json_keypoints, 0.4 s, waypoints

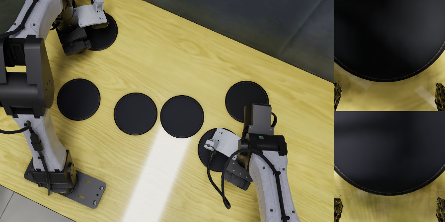R 221 -155 23, 0 -1 -100, 100 -7 1, 94. L 351 371 23, -1 -1 -100, -71 -71 1, 94. Camera 62 -20 1059, 19 8 -98, 40 -92 0
{"right": {"points": [220.8, -154.1, 142.7, 164.5, -150.7, 22.5, 278.2, -159.1, 23.0]}, "left": {"points": [352.3, 371.4, 143.0, 310.7, 330.3, 23.7, 391.5, 410.8, 22.3]}}

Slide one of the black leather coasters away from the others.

{"right": {"points": [223.0, -152.3, 142.7, 167.4, -148.6, 22.1, 281.1, -157.3, 23.3]}, "left": {"points": [352.6, 371.5, 142.9, 311.0, 330.4, 23.6, 391.8, 410.8, 22.2]}}
